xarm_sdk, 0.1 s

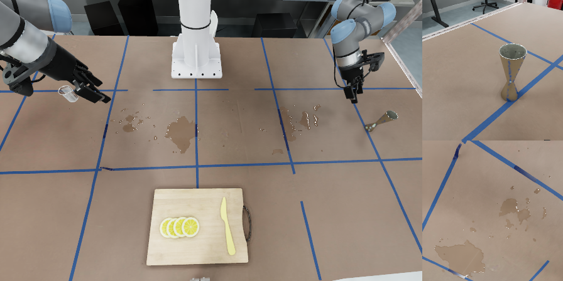R 430 -282 265, -15 29 -95, -87 -49 -1, 72. L 337 720 99, 50 55 -67, 73 -68 -2, 69. Camera 804 5 704, -41 7 -91, 6 100 5
right.set_servo_cartesian([430.2, -282.0, 264.6, -179.1, 19.0, -60.3])
right.set_gripper_position(701)
left.set_servo_cartesian([337.0, 720.1, 98.6, -178.5, -48.3, 46.0])
left.set_gripper_position(665)

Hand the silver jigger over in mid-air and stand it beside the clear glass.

right.set_servo_cartesian([428.7, -257.5, 266.5, -179.9, 20.0, -62.8])
right.set_gripper_position(702)
left.set_servo_cartesian([341.2, 724.3, 89.9, -179.8, -50.2, 49.2])
left.set_gripper_position(667)
